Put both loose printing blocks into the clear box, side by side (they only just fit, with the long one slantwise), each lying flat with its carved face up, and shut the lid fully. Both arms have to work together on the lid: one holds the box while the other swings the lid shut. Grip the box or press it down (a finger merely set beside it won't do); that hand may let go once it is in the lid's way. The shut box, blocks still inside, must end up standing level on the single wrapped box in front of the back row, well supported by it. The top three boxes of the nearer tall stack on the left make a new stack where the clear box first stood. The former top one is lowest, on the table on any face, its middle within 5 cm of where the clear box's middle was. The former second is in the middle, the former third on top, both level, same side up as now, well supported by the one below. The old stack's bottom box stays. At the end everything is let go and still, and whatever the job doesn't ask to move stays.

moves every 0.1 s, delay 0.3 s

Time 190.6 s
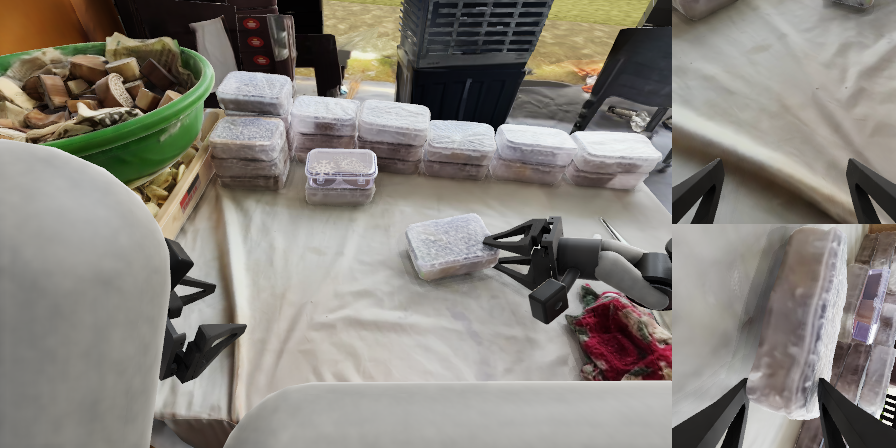C545 R559605340427547550461412527043e617524261 L461599312563554556567501425079e418502238

R501500500500500500515
hold
hold
R499499499
R498498499
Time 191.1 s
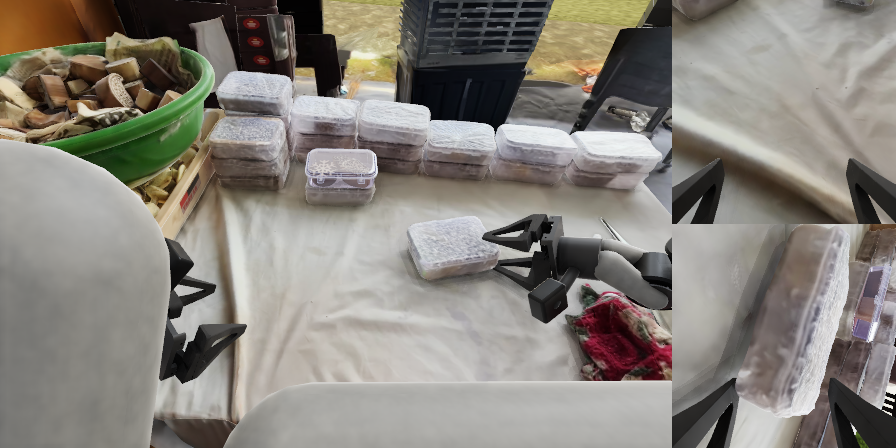C545 R559605341428547551461412526057e617524261 L461599312563554556567501425079e418502238

R505499495
R512499492
R517498489
R519498488
R523490483
R525486475496501498500
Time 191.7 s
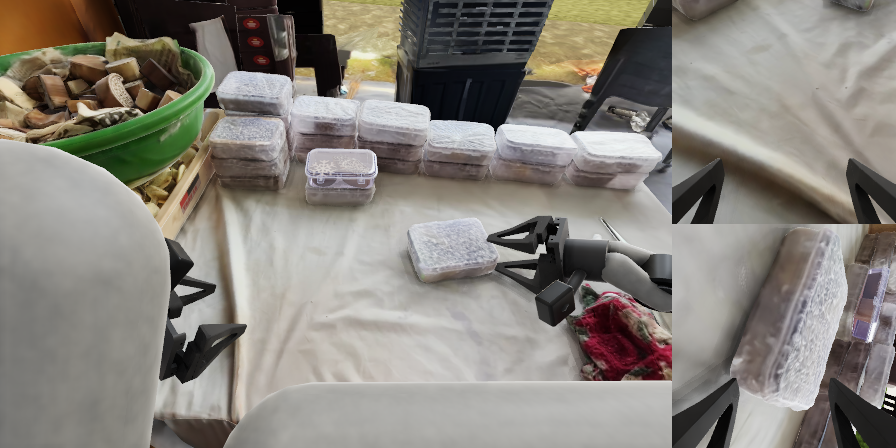C545 R562604339428547550461412526057e617523260 L461599312563554556567501425079e419502238

R521494483497502499500 L499502500
R510495498504501502500e491511481 Le520512477
R485485512505500502517e494514488 Le518510479
R465473520504499502517e496510493 Le513507489
R459471523504499501524
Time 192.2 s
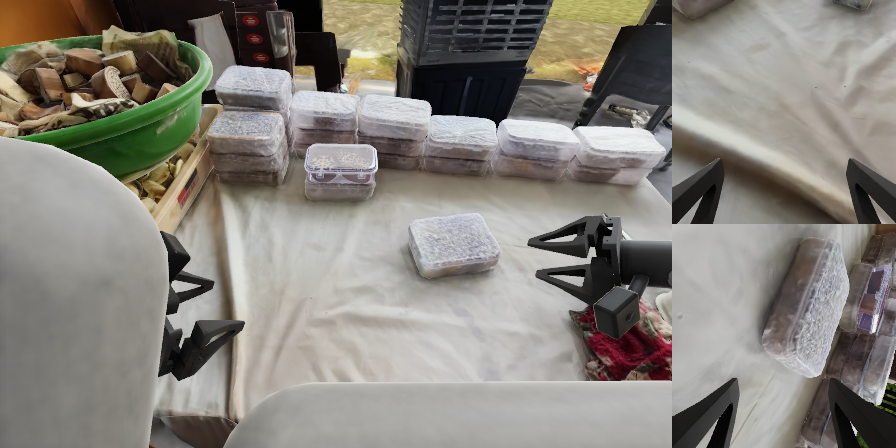C546 R570596327429551549459414531057e616513247 L461595307563554556566500425079e420499231

R467482516501500500516 L501499497
R470485516500501500509 L500494500
R480489511 L501495501
R477493511501502500500 L500497501
R473497515500505499500 L502497500
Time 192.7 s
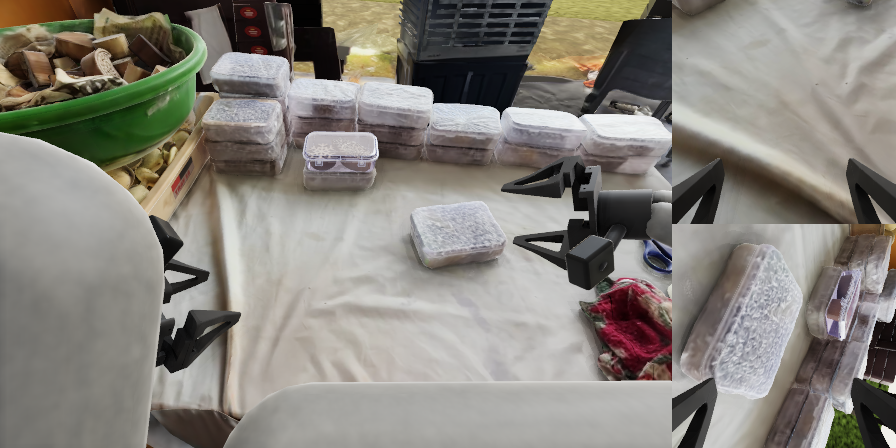C545 R560581339427548549460412527086e619511251 L465591310562554557568500426079e429496229

R463495515499505500500
R475496508
R477499509499503500500
R473501514499505499500
R463499515499504500500
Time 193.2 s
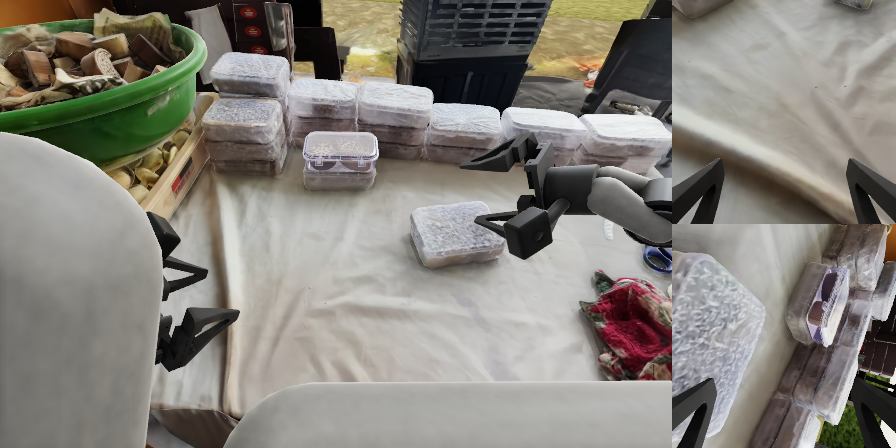C545 R547577345430548553462412529087e620513256 L465590310562554557568500427079e429496229

R473498508
R476499510499502500500e494505519
R473499515500505499500e492506525
R463497517500504499500
R474496510
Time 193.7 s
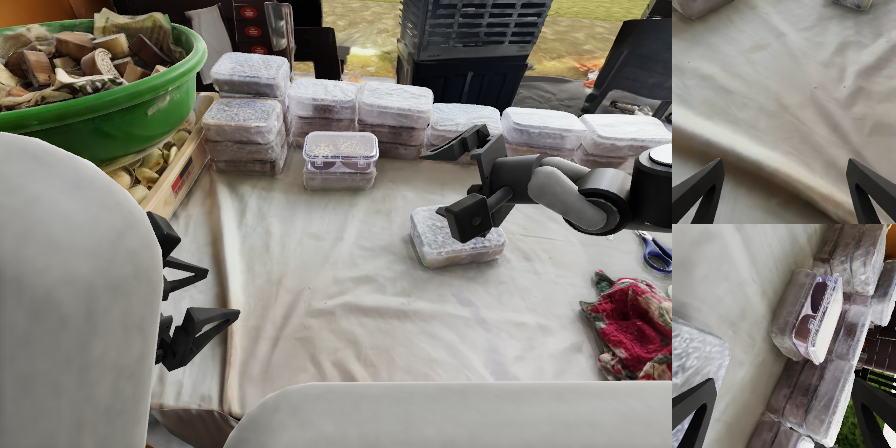C545 R535577350434549557463413533087e620519264 L465590310562554557568500427079e429496229

R475498508499502500500
R473499514499505499500
R462498515499505500500
R474499509e485504524
R477500510499503500500e483502523
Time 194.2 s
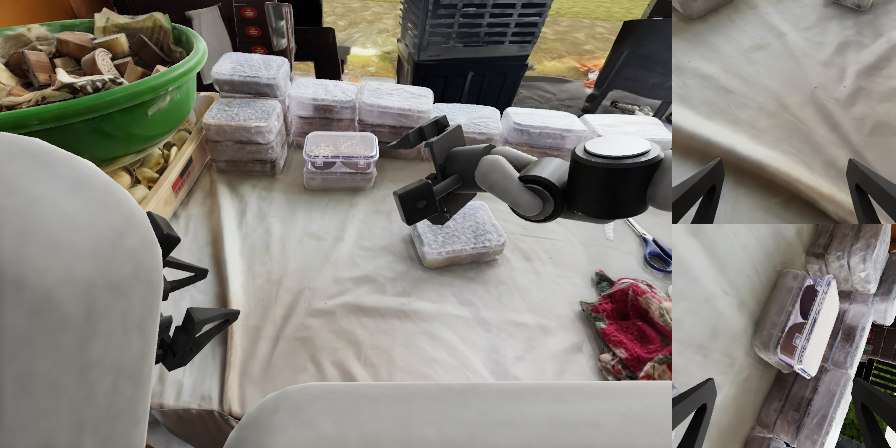C545 R523577357440551561464414536087e616523275 L465590310562554557568500427079e429495229

R474498515500505499500
R462496516500504499500
R473498508
R476499509500503500500
R475500515499505499500
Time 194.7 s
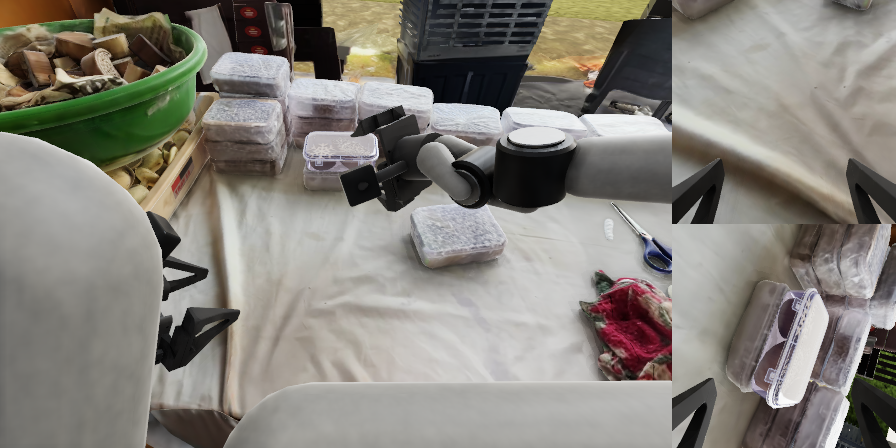C545 R511577363445552565467415540087e609527287 L465590310562554557568500427079e429495229

R464499516499504500500
R474499507
R476501508499503500500
R474501514498506499500
R463499515499505499500
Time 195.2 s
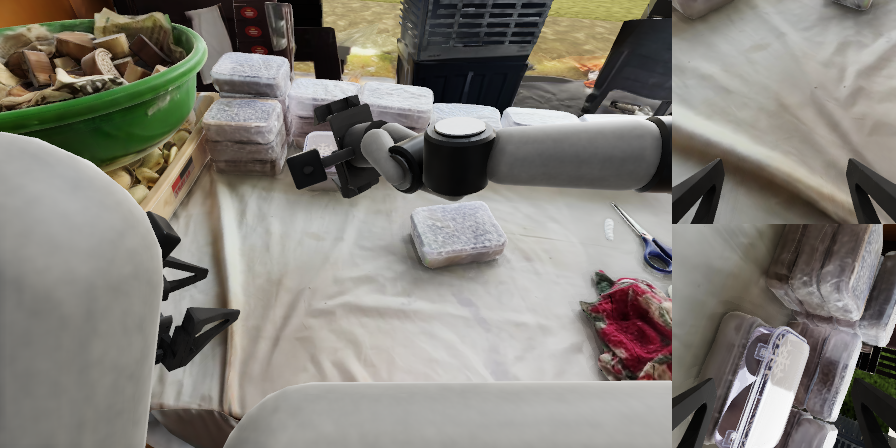C545 R495576369449552568469415542087e596533300 L465590310562554557568500427079e429495228

R472498506
R475500508499502500500
R475500515499505499500
R466498517499506499500
R473498506
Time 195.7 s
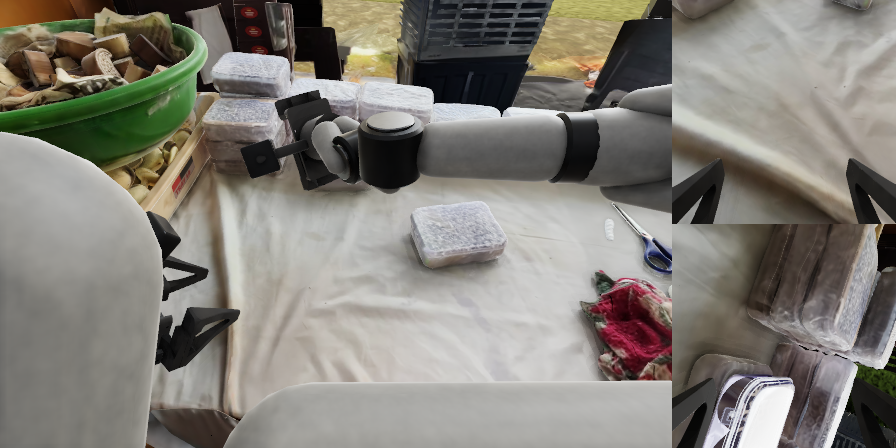C545 R482576375454554570471416546087e582536308 L465590310562554557568500427079e429495228

R479499510
R485503517500502500500
R486504519
R485503507
R489504506
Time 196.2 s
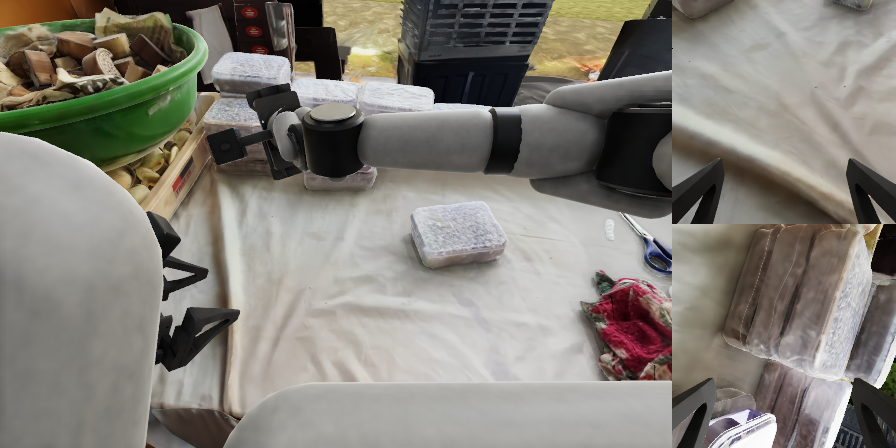C545 R472576382459555573473417548087e569538312 L465590310562554557568500427079e429495228

R493504509
R496505510
R494504506
R495503505
R495503504
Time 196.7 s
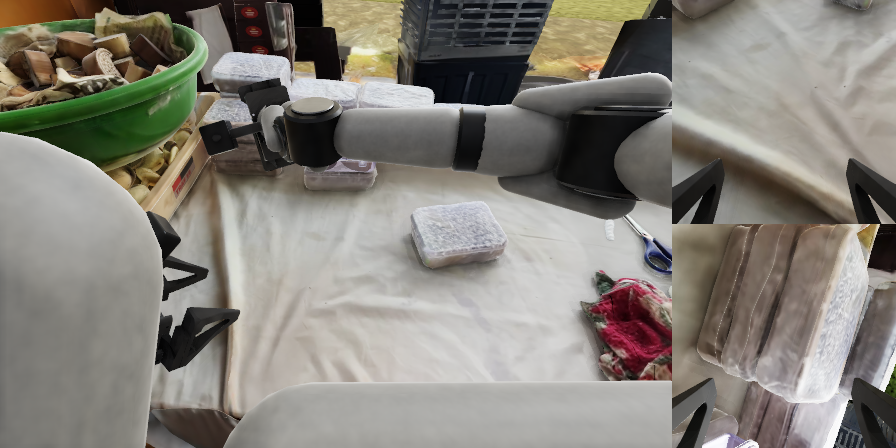C545 R467577388460555573474417548087e562540313 L465590310562554557568500427079e429495228

R497503504
R496503503
R497502504
R497502503
R498502501
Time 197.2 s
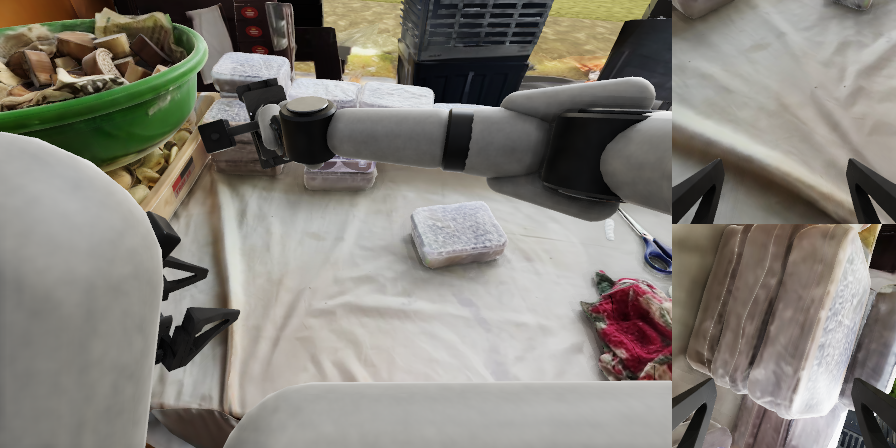C545 R465578391460555573474417548087e559540313 L465590310562554557568500427079e429495228

R498502500
hold
hold
hold
hold
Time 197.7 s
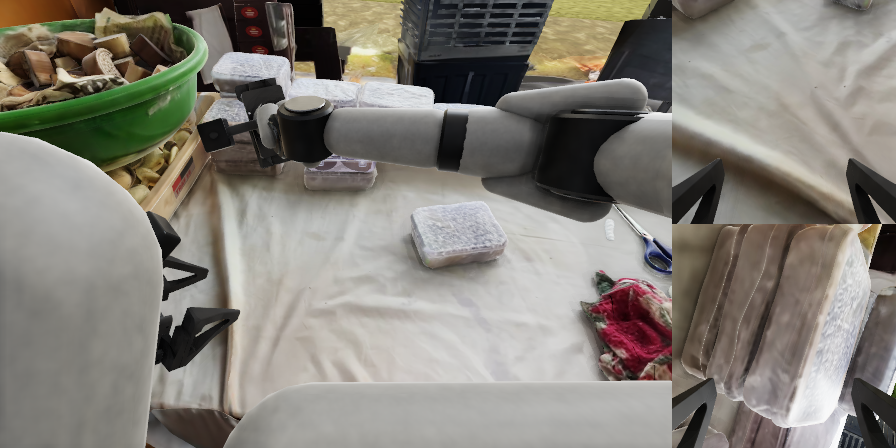C545 R465579392460555573474417548087e558541313 L465590310562554557568500427079e429495228

R499504499
R498507499
R498509499
R498509499
R498510499
R498509499
R500509498
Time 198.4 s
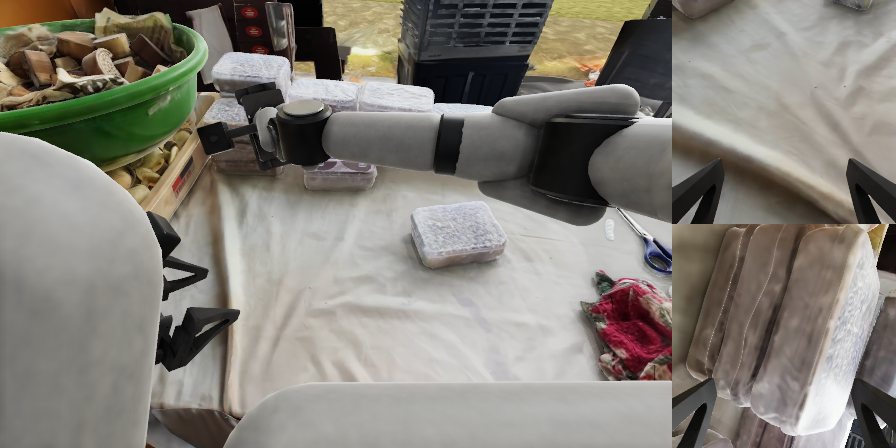C545 R464580392460556573474417549087e557542313 L465590310562554557568500427079e429495228

R502510497
R502511496
R505510494
R508508491
R509508491
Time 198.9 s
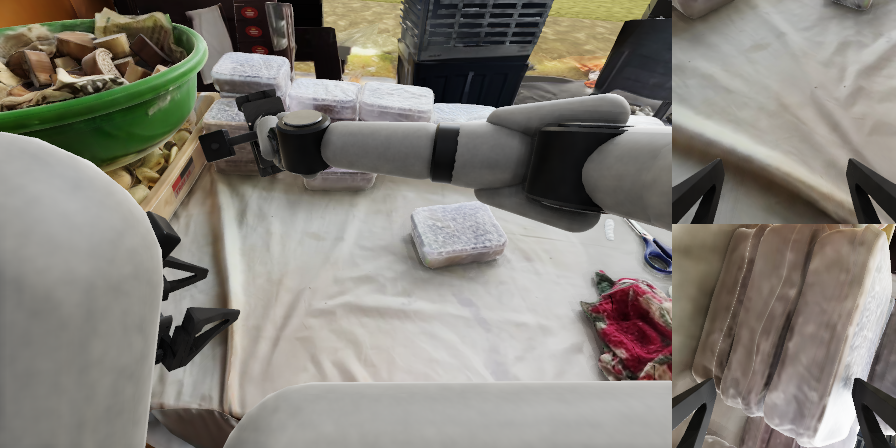C545 R464583392460555573474416548087e557544313 L465590310562554557568500427079e429495228

R511508493
R513508493
R513508493
R514508494
R513507494
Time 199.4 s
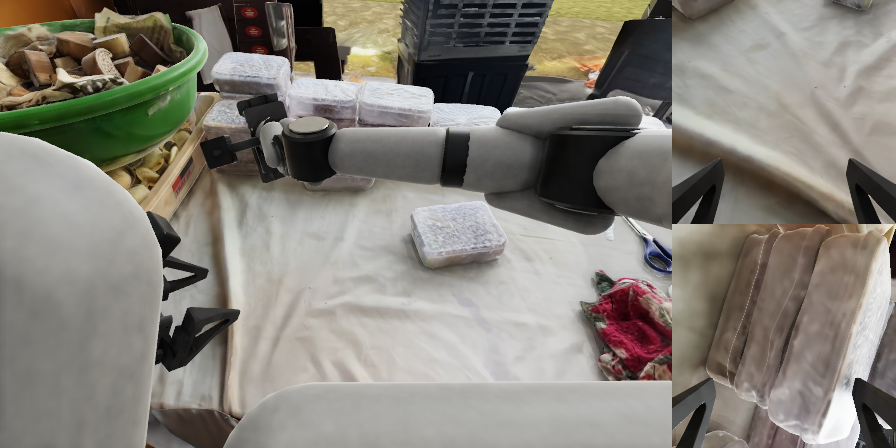C545 R465583388458554573474416547088e560544313 L465590310562554557568500427079e429495228

R513507495
R511507497
R510507497
R510506497
R510507497
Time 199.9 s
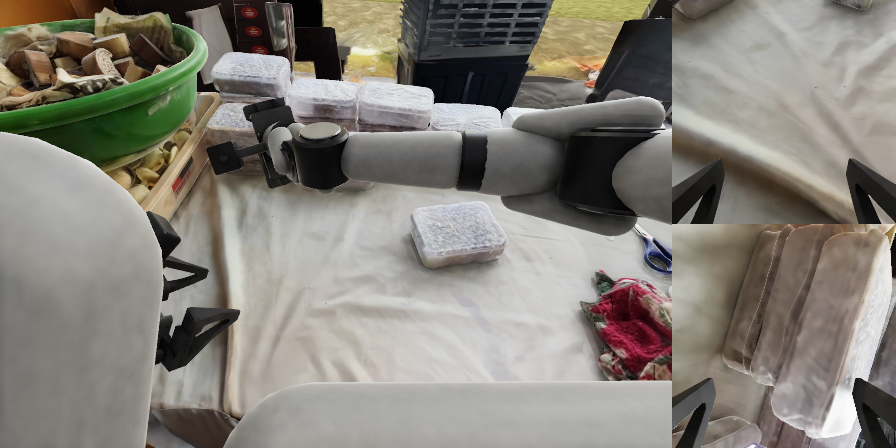C545 R468584385458554573474416547088e564544313 L465590310562554557568500427079e429495228

R510507497
R510507496
R510507497
R508507498
R506506499
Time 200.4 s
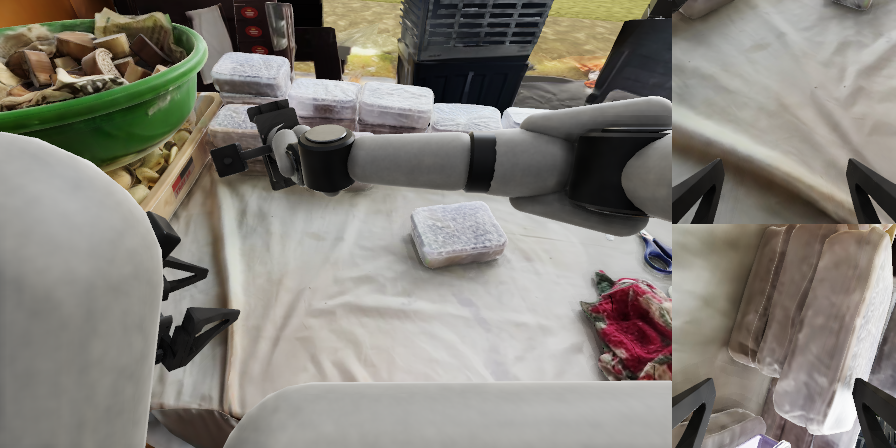C545 R470584384458554573474416547088e566544312 L465590310562554557568500427079e429495228

R506506500
R506507500
R506507500
R505506500
R504506500
R503506500
R503506500
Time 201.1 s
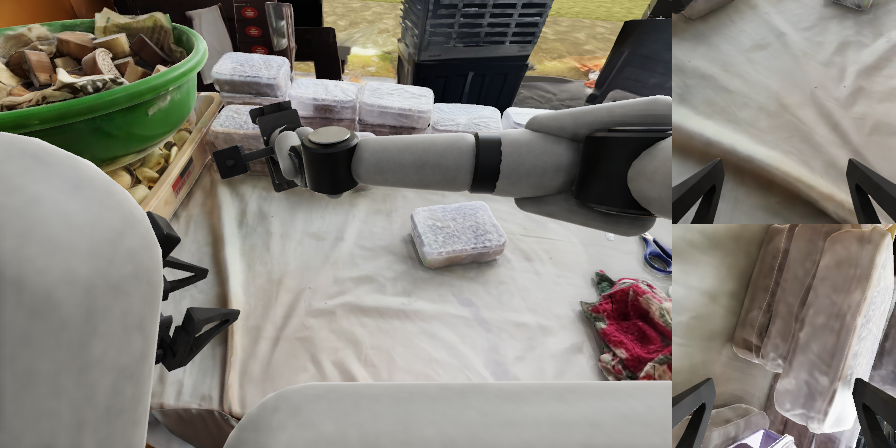C545 R471584383458554573474416547088e567543312 L465590310562554557568500427079e429495228

R504495498
R505485496
R502486497505503501493
R496487499512504505493
R490492501513504506490
R486495501511503506494
R487493505508501504494
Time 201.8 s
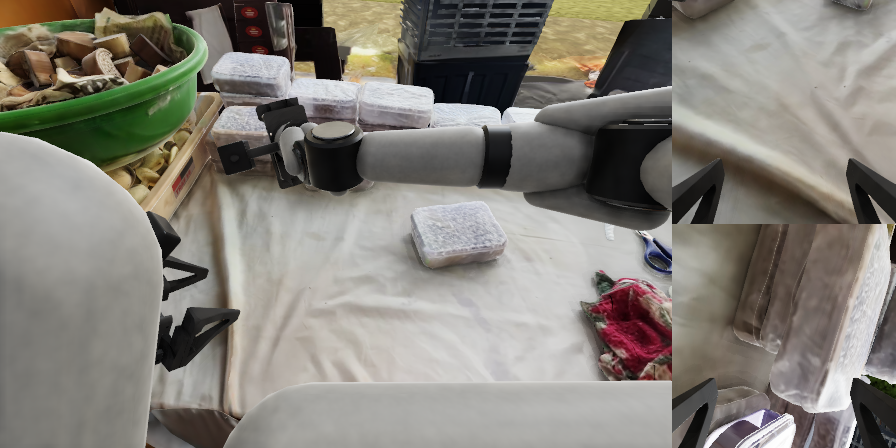C545 R475582383462552576476415547083e568542312 L465590310562554557568500427079e429495228

R492495506504500502500
R493494506
R492493505
R491492505502499502500
R492492505
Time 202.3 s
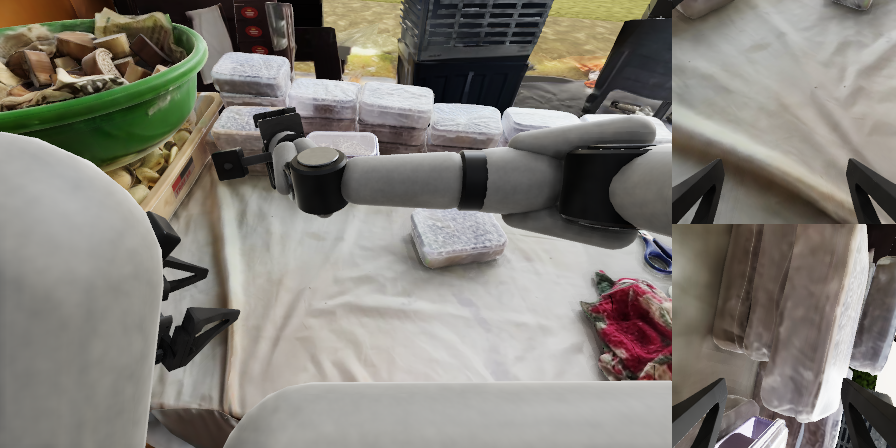C545 R472582384463542583482409538073e565547312 L465590310562554557568500427079e429495228

R492493505
R492493503502498502460
R494493502502499501460
R495495500501499501460
R495497499500499501460
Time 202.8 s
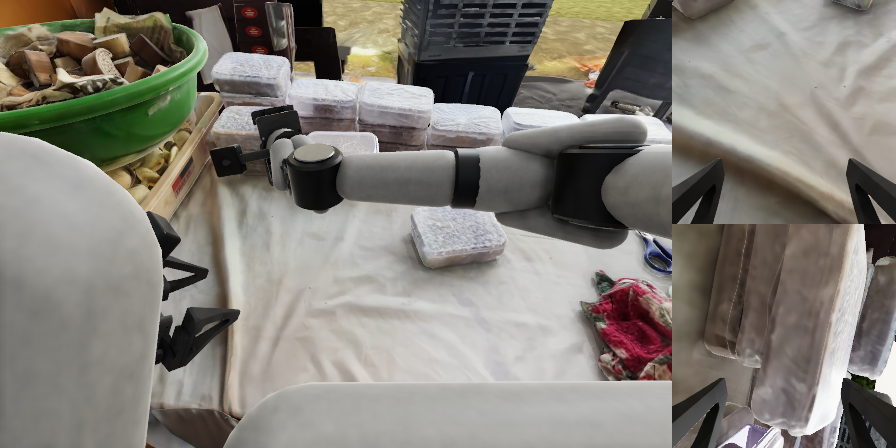C545 R471581386463541583483409538066e563548312 L465590310562554557568500427079e429495228

R495497499501499501460
R496498499500499501460
R496498499
R496498499
R497499499
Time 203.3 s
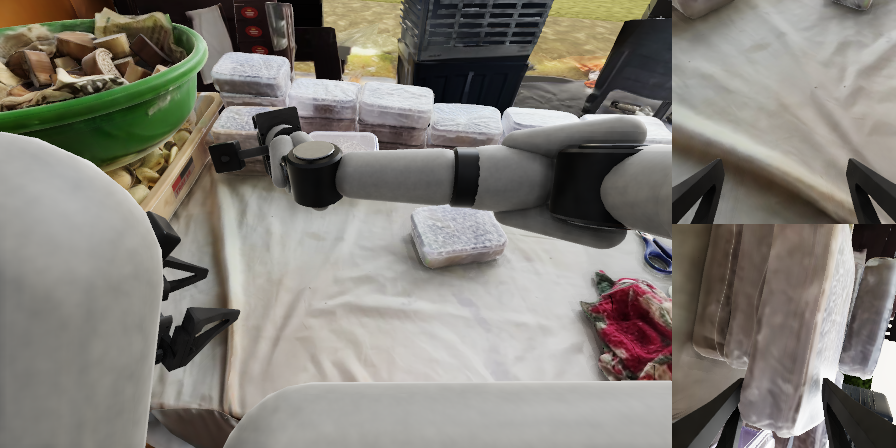C545 R470580387462540584483408536048e563548312 L465590310562554557568500427079e429495228

R498499499
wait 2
R500492499
R500484496
R499486481
R499489471502501500460
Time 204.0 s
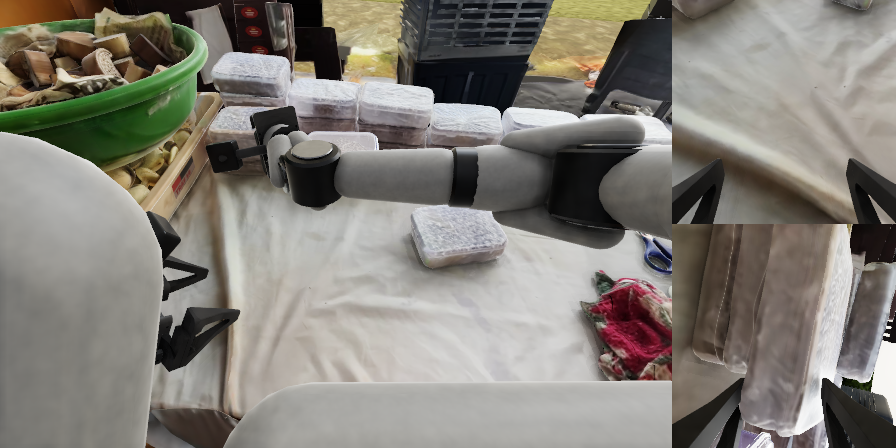C545 R469579386462540583484408536047e563548312 L465590310562554557568500427079e429495228

R499496464502500499460
R500496479501500500460
R500493481502501500460
R502493475503502500490
R496493463
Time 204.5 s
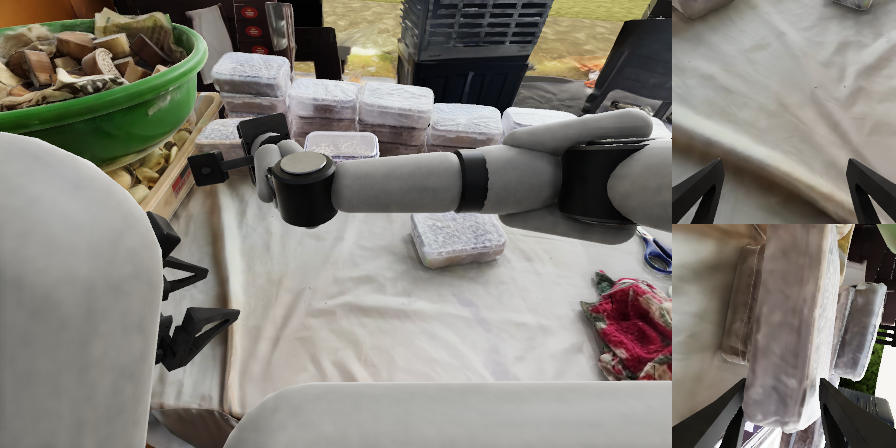C545 R468577374461542582483409538044e564546312 L465590310562554557568500427079e429495228

R496492477
R504492480
R513493474502500500490
R513494467
R525494483502499500490
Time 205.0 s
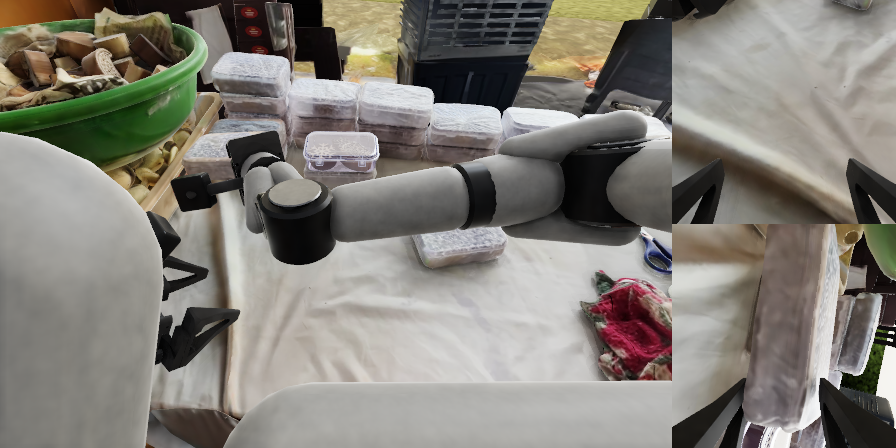C545 R467576361461542582483409538044e565546312 L465590310562554557568500427079e429495228

R535495494503498501490
R543497499503498500490
R529498501
R527495500
R530492498503498501490
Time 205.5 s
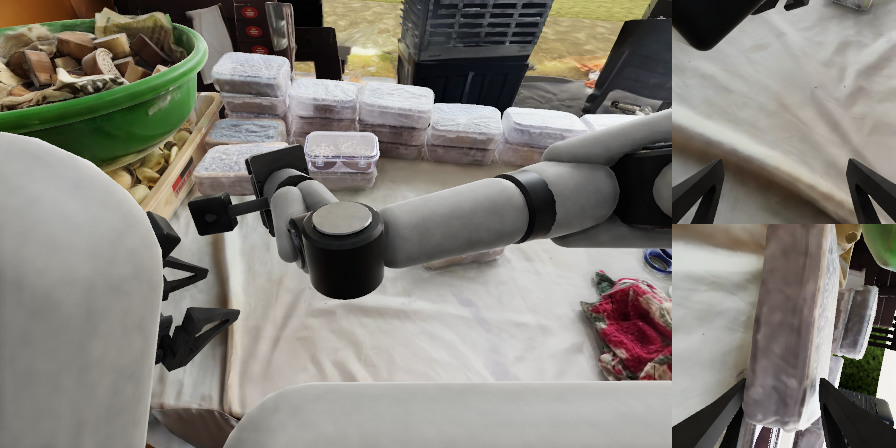C545 R476575350458542580482409538044e573545310 L465590310562554557568500427079e429495228

R539494497503497500490
R529497502503500500490
R528495501503500500490
R530494497503497501490e530478475
R541496498503498500490e536471466
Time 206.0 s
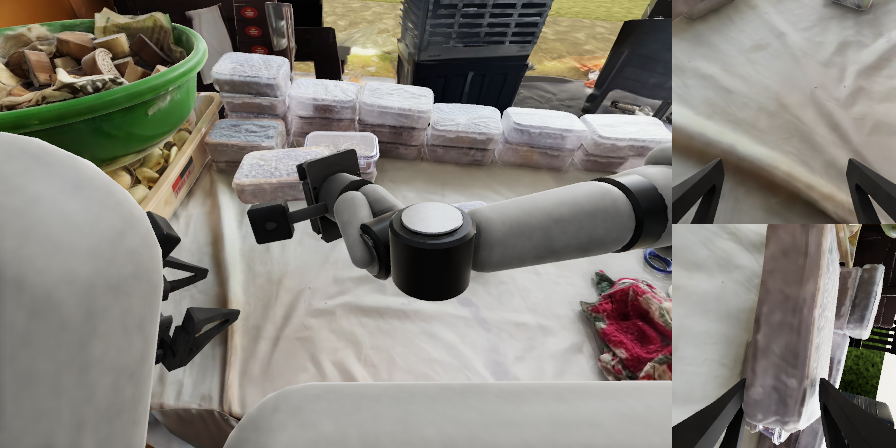C545 R493576348455543579480410538044e592540302 L465590310562554557568500427079e429495229

R530497502
R527494500502500500490
R529493496502497501490
R542495497502498500490
R531496501e513473471
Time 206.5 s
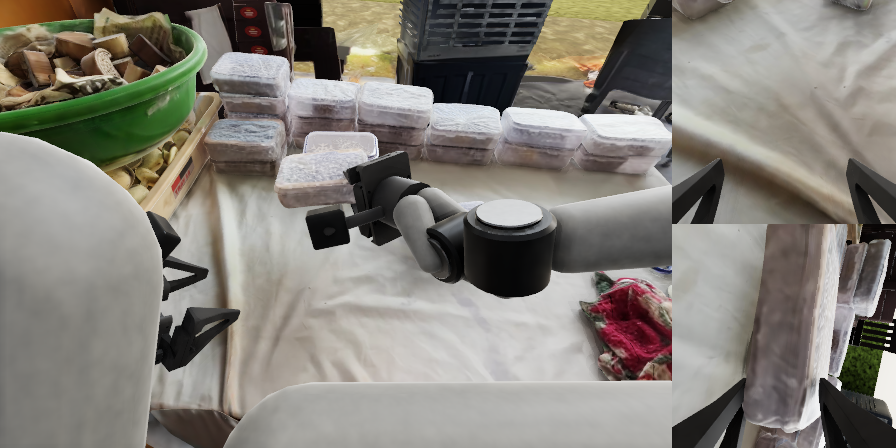C545 R506576347452542577478409536044e605531290 L465590310562554557568500427079e429495229

R527494500502499499490e508472471
R529491498502496499490
R542492500502497499490
R531495502
R530496501502499499490
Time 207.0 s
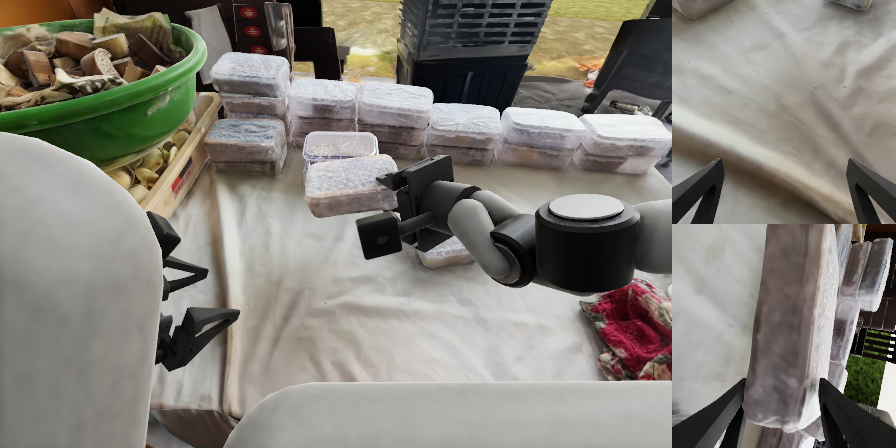C545 R519576344447543573476410536044e613520275 L465590310562554557568500427079e429495229

R531495497501497499490e499481468
R541494498501497498490e498480462
R531492504503500499490
R527492502503499499490
R527494498502496500490
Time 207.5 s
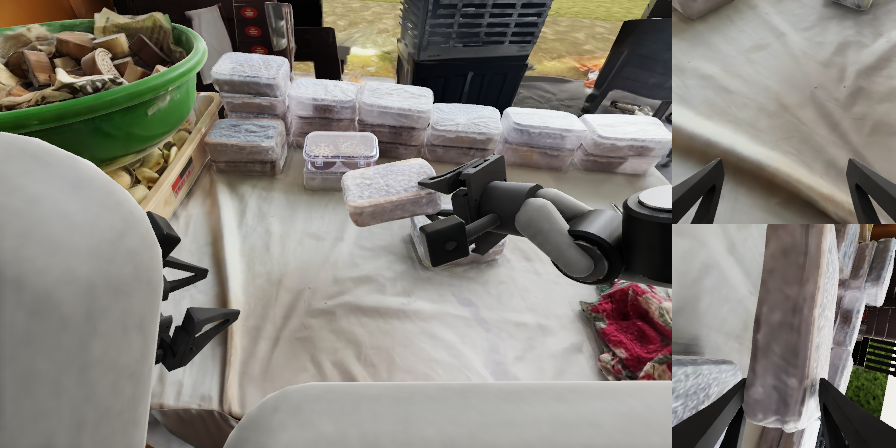C545 R531576341442546568472411536044e616512260 L465590310562554557568500427079e429495229

R534494500502498499490
R532494502502500499490
R514493501
R511496501502499500490
R512498501
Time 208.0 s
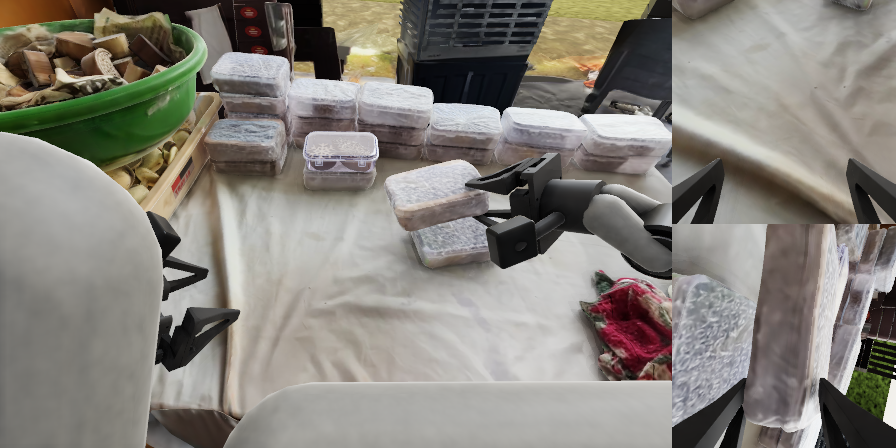C545 R549576340441548565468412536044e616508248 L465590310562554557568500427079e429495229

R515499502502500500490
R512499502502500500490
R508499501
R508498501502499500490
R507499501
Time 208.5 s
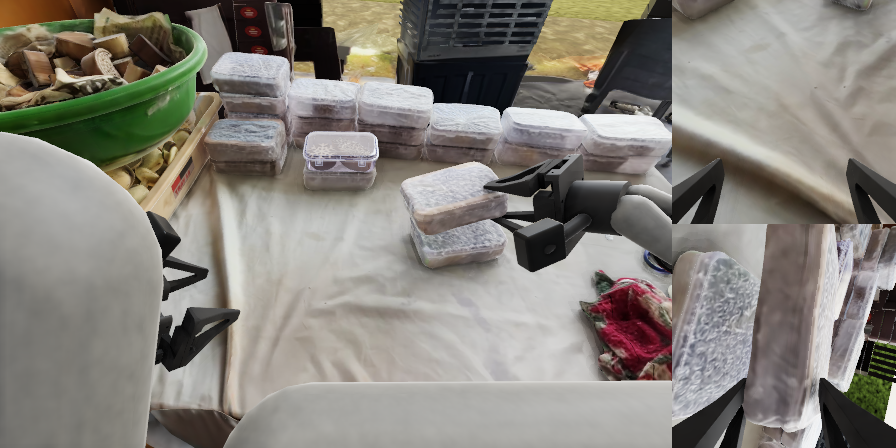C545 R554577340439548563467413536044e616507245 L465590310562554557568500427079e429495229

R507498502
R506498502
R506498502
R505497502
R503497502
